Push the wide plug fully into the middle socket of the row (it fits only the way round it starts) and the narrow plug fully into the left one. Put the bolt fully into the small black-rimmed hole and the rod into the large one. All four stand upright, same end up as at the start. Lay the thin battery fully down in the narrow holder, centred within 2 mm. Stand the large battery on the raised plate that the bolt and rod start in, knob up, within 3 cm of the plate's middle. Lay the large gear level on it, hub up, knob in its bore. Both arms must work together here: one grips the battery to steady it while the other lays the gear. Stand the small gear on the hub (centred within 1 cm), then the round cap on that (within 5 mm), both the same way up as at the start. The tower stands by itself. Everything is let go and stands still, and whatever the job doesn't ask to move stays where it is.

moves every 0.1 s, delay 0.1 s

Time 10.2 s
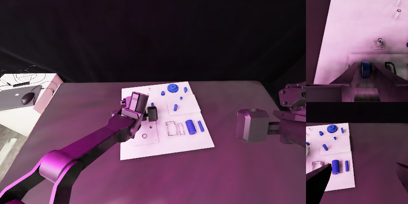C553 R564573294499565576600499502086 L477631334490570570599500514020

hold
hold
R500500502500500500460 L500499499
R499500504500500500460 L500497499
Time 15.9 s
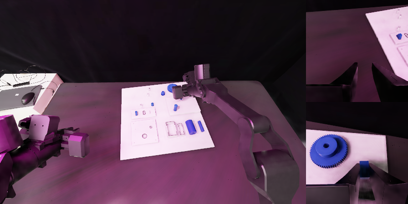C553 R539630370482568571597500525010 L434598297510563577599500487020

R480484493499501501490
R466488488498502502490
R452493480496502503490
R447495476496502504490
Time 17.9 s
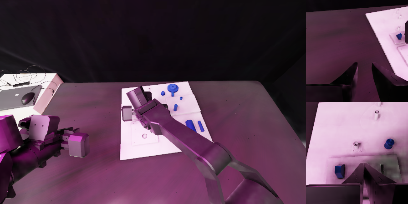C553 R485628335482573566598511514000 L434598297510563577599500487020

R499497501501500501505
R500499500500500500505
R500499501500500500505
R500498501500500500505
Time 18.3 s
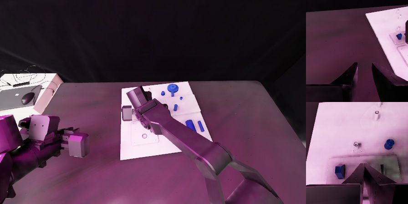C553 R485628335482573566598511514000 L434598297510563577599500487020

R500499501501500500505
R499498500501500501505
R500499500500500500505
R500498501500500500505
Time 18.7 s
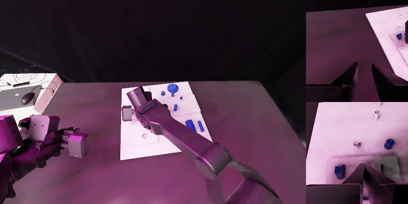C553 R485628335482573566598511514000 L434598297510563577599500487020

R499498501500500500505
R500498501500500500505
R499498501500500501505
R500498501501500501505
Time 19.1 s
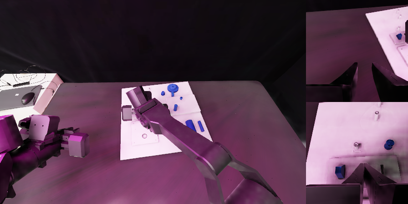C553 R485628335483573566598511514000 L434598297510563577599500487020

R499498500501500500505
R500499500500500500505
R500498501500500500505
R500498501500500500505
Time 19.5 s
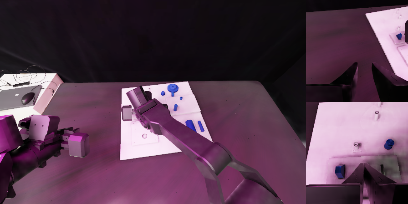C553 R485628335483573566598511514000 L434598297510563577599500487020

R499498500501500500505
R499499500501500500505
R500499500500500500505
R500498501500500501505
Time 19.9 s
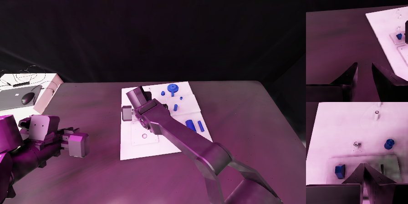C553 R485628335483573566598511513000 L434598297510563577599500487020

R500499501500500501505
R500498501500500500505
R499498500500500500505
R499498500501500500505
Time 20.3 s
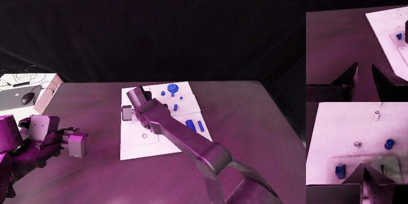C553 R485628335482573566598511514000 L434598297510563577599500487020

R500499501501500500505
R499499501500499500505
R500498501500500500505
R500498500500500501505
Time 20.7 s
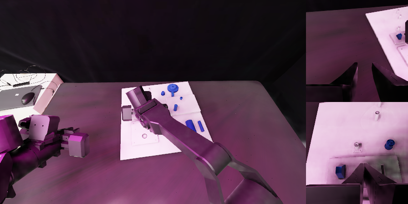C553 R485628335482573566598511514000 L434598297510563577599500487020

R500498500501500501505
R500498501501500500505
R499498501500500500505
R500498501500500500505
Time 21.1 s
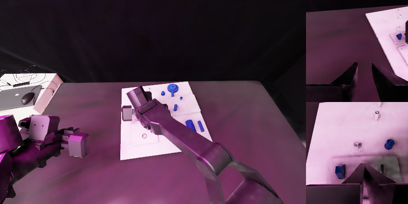C553 R485628335482573566598511514000 L434598297510563577599500487020

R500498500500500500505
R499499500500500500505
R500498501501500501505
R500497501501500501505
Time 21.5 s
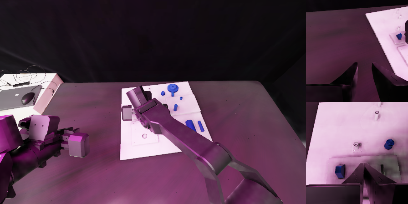C553 R485628335483573566598511514000 L434598297510563577599500487020

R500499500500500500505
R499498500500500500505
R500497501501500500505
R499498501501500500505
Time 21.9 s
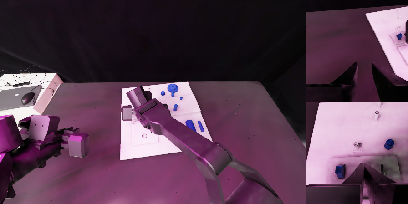C553 R485628335482573566598511514000 L434598297510563577599500487020

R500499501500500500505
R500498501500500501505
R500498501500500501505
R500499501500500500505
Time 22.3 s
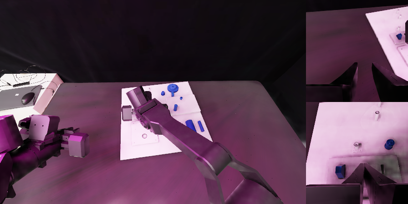C553 R485628335482573566598511514000 L434598297510563577599500487020

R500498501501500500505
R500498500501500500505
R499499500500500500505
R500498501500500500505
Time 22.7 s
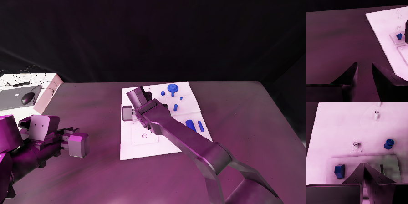C553 R485628335482573566598511514000 L434598297510563577599500487020

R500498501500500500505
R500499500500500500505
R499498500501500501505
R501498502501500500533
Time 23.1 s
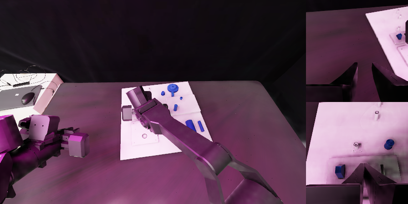C553 R485628335483573566598511514000 L434598297510563577599500487020

R503498503500500500533
R510496509500499499520
R518496514501500498500
R531493522502500497500
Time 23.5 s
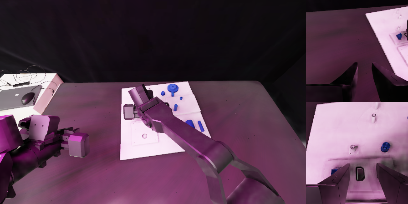C553 R488627337483573566598511514035 L434598297510563577599500487020

R541492526502499496500
R549490529502499495500
R552490529501499495500
R547491525501499496500
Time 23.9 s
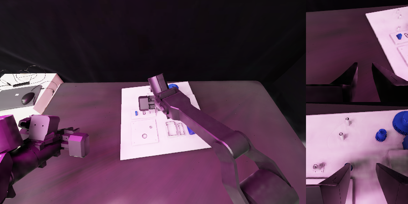C553 R505625348487573567599505515034 L434598297510563577599500487020

R542492520502499496500
R531494514501499497500
R523494510501500497500
R513496506
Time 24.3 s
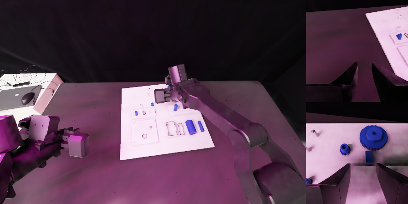C553 R520623355490573568599500515034 L434598297510563577599500487020

R506498502
R502498501
hold
R500497501
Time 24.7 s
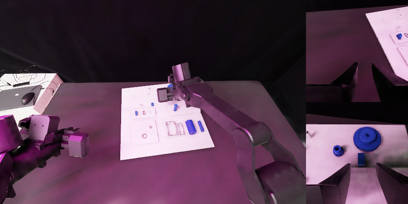C553 R523622356490573568599499515034 L434598297510563577599500487020

R499498501
R500498501
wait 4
R500500501
R499501502
R499506506
R498511509500501500500
R498513510
R498513510
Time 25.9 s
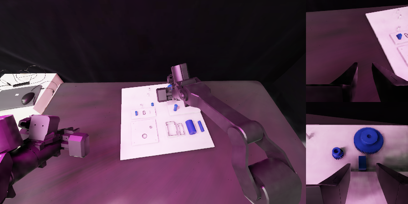C553 R522625358490573568599499515034 L434598297510563577599500487020

R499510509
R499508507
R500506505
R499504503
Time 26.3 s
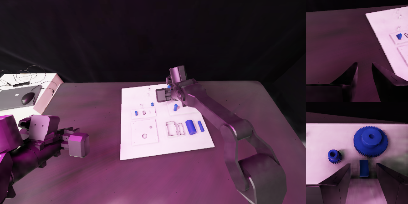C553 R521630361491573568599499515034 L434598297510563577599500487020

hold
hold
R500499500500501501471
R500499500500501501471
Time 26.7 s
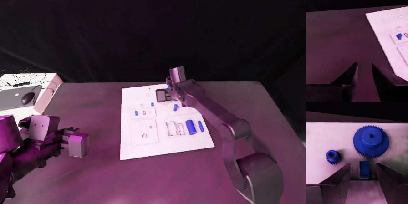C553 R521631362491573568599499515020 L434598297510563577599500487020

R500499500500500500485
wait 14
R500499500
R500497500
R499491499
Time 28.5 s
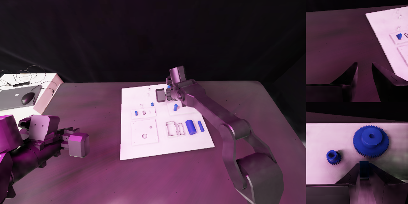C553 R521630362491573568599499514010 L434598297510563577599500487020

R497486499
R486486493500500501490
R474487486499500503490
R461490477497500504490
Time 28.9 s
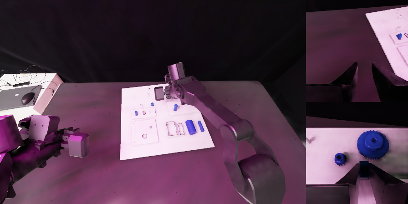C553 R518625360490573568599500515010 L434598297510563577599500487020

R455492472496500505490
R453495468496500504490
R453498466496500504490
R459502468496500504490
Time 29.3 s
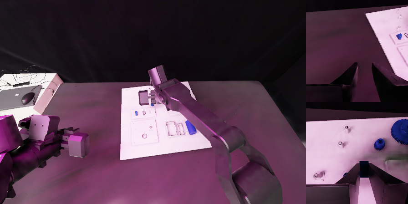C553 R500622349486576564599506515010 L434598297510563577599500487020

R464504469496500504490
R474505476498500503490
R479505481498500502490
R489507490
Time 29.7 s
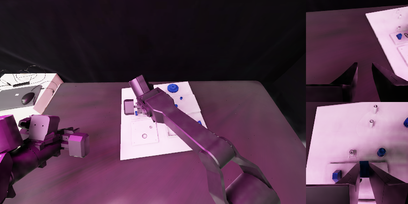C553 R487624337482578561598511515010 L434598297510563577599500487020

R496509496
R500507500
R500505500
R500503500
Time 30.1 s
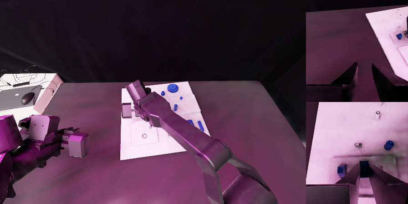C553 R485626335482578560598511514010 L434598297510563577599500487020

hold
hold
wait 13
R500503500
R501505501501501500490
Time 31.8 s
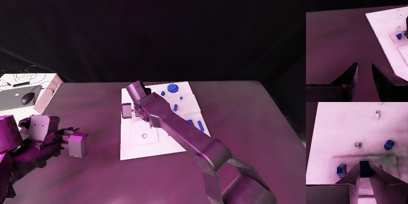C553 R485627335482578560598512514010 L434598297510563577599500487020

R500506501
R500505500
R501502500
R502500500
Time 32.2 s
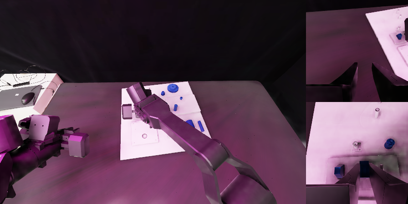C553 R485629336483577561598511513010 L434598297510563577599500487020

R502500500
R503501500
R503501500
hold
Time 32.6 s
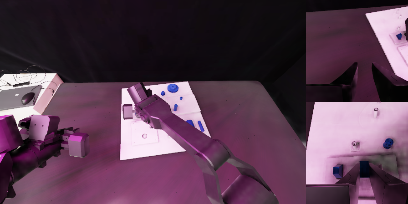C553 R486629336482577561598512513010 L434598297510563577599500487020

R500502500500500496490
R498502501501500492490
R497501502501500492490
R497501502501500493490
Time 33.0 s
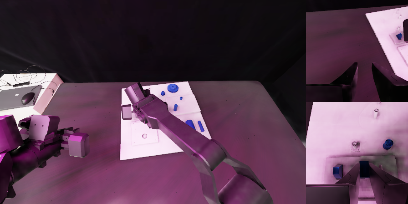C553 R485629336487578562599506513010 L434598297510563577599500487020

R499500502501500495490
R499500502501500497490
R500501501503500499490
R500501499506500500490
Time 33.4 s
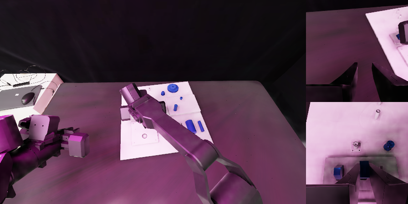C553 R485629336492578563599499514010 L434598297510563577599500487020

R501503498506500500490
R501502498505500500490
R500500499503500501490
hold
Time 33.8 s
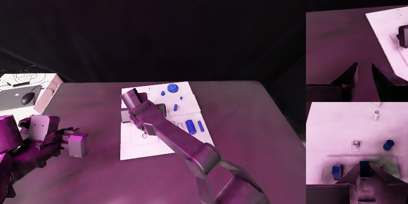C553 R485630336492573568599499514010 L434598297510563577599500487020

hold
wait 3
R499502500
R499505500
R500505500
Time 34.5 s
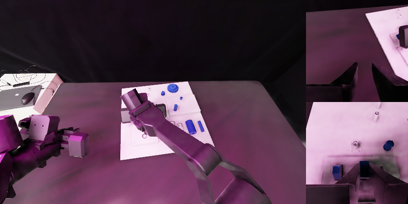C553 R485630336491572569599499514010 L434598297510563577599500487020

R500505500
R500503500
hold
R500500500500500499514
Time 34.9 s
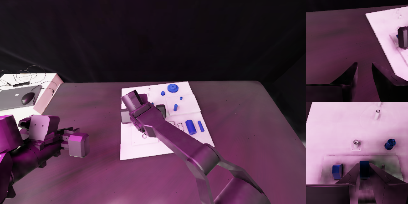C553 R485631336491572569599499514010 L434598297510563577599500487020

R500498500500500499514
R501498500500500500514
hold
hold
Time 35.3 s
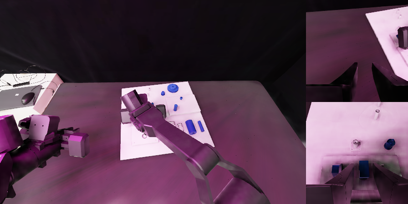C553 R485631336491572569599499514025 L434598297510563577599500487020

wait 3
R500499499
R500497499
R501490496
R501485493
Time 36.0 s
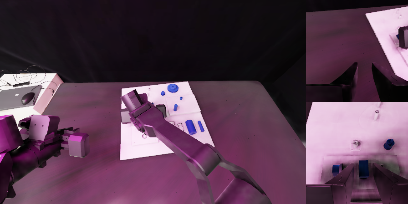C553 R485630335491572569599499514025 L434598297510563577599500487020

R508480493499499499500
R516478495498498499500
R535483501495496498500
R549487505494494497500
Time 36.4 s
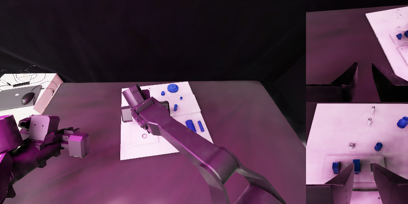C553 R490622333491573567599499516025 L434598297510563577599500487020

R556494505494493497513
R557497502494492498513
R550501499495493499507
R543502497496493499500
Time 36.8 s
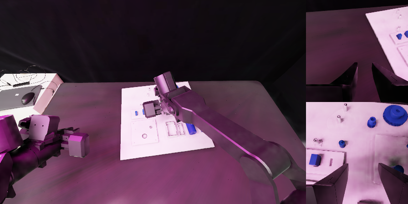C553 R511619335486579559597498525039 L434598297510563577599500487020

R531503496497495499500
R522502497498497500500
R512501498
R507501499
